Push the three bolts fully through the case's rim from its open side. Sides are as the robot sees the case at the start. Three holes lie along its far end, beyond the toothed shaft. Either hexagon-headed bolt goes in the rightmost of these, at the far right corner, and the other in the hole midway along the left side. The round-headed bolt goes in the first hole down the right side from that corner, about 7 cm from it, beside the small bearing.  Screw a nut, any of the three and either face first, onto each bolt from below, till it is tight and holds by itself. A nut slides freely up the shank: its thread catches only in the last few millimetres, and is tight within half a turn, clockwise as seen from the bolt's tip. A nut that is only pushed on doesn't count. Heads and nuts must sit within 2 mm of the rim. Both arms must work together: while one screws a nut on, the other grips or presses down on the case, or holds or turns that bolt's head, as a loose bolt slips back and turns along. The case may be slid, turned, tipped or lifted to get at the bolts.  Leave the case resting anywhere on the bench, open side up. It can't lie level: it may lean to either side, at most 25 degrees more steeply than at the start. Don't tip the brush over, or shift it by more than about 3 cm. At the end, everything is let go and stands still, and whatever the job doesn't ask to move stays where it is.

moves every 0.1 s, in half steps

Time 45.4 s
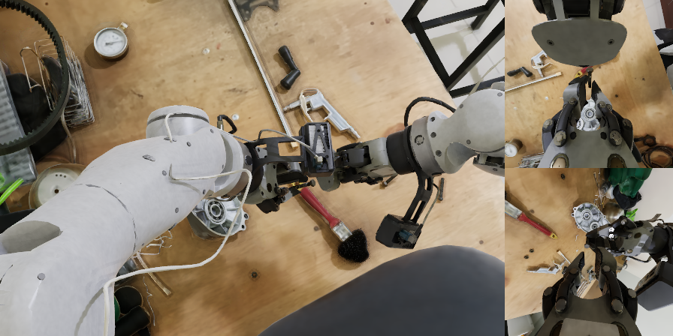C575 R522709299423563492437422494019e639639275 L515718297557582502507498400004e457607248

L490494511e597470501
L492496510
L492494510
L498492510
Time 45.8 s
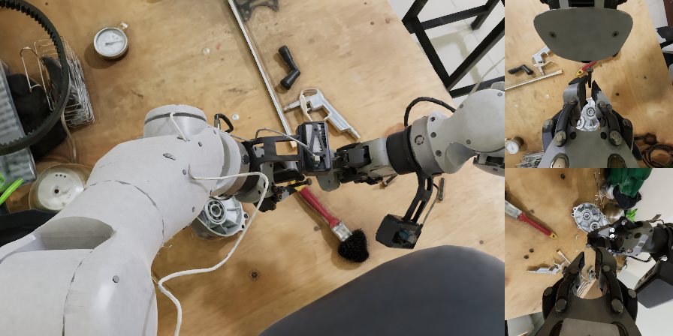C575 R522709299423563492437422494019e639639275 L514718298556583503507499400004e467604248

L500494506
hold
hold
hold
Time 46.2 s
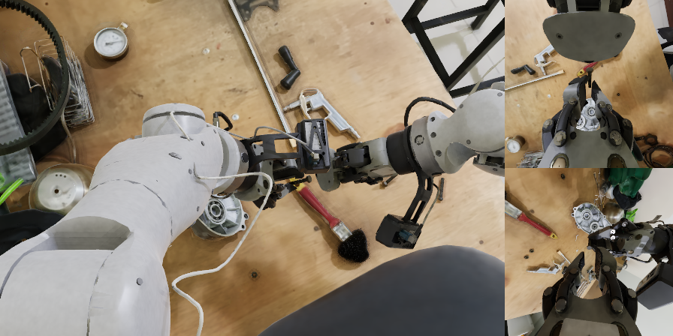C575 R522709299423563492437422494019e639639275 L513717299556583504508500400004e469604248

hold
hold
hold
hold
R496504501
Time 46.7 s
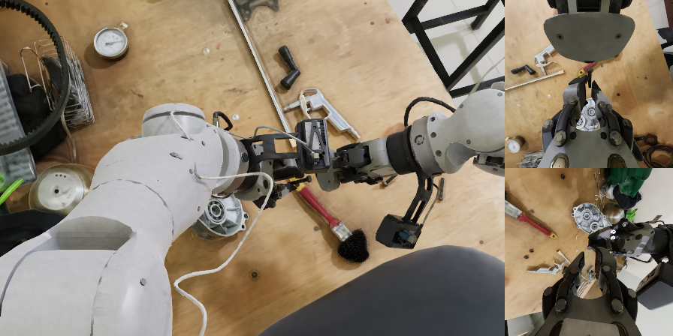C575 R522710299423563492437422494019e639639275 L513717299556582504508500400004e469604248

R489508500
R488510498
R490510498
R490510498
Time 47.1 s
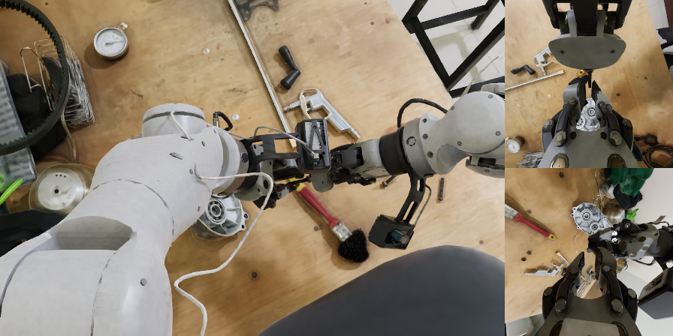C575 R520711300423563493437422494019e637639277 L513717299556582504508500400004e469604248

R488510498
R491506497
R496504499
hold
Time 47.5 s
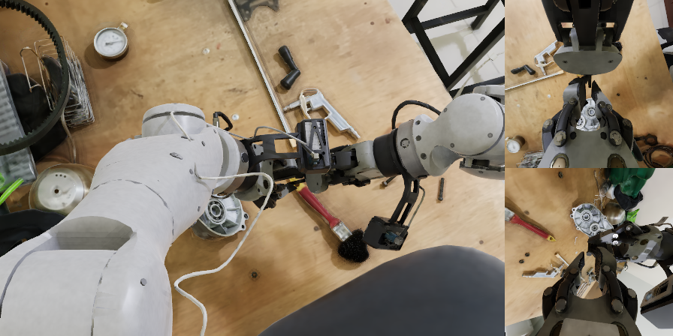C575 R519712299423563492437422494019e636639279 L513717299556582504508500400004e469604248

hold
hold
hold
R500500500499500502481
R500500500499500502481
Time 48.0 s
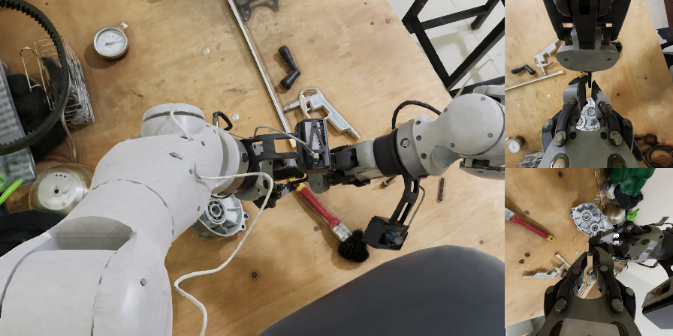C575 R519713299423563492437422494009e636640279 L513717299556582504508500400004e470604248

R501498498500500500491
R501498498500500500493
R500498500500500500493
R500498500500500500493
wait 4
L500500500500500500516
